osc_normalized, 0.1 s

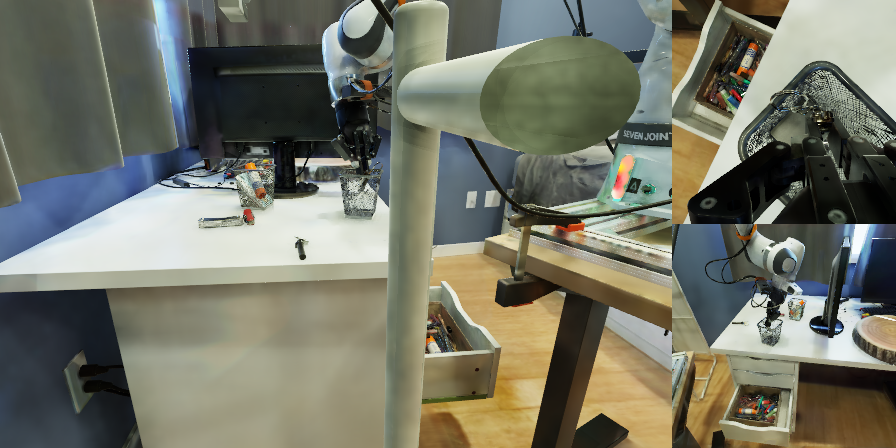R 421 335 110, -36 -1 -93, -4 100 1, 14. Camera -286 789 250, 84 -45 -31, -48 -88 0

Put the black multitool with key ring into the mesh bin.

[-0.002, 0.001, -0.012, 0.000, 0.000, 0.000, 1.00]
